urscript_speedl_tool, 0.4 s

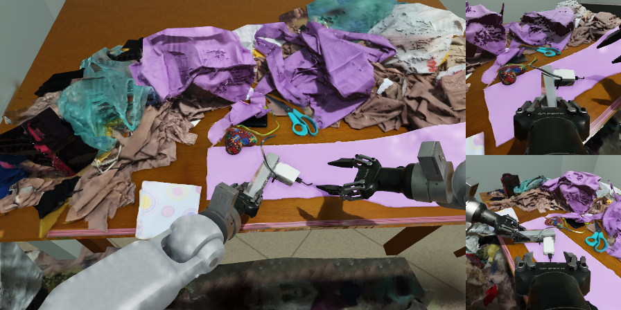R 217 605 361, -70 58 42, 52 0 85, 72. L 59 682 372, 43 57 70, 85 0 -52, 31. Camera 709, 0 82 57, 100 0 0

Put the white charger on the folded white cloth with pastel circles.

speedl(in_tool([-0.025, 0.015, 0.154, 0.00, 0.01, -0.01]), a=5) # right
rq_move(90) # right
speedl(in_tool([0.004, 0.001, -0.001, 0.00, 0.00, 0.00]), a=5) # left
rq_move(255) # left
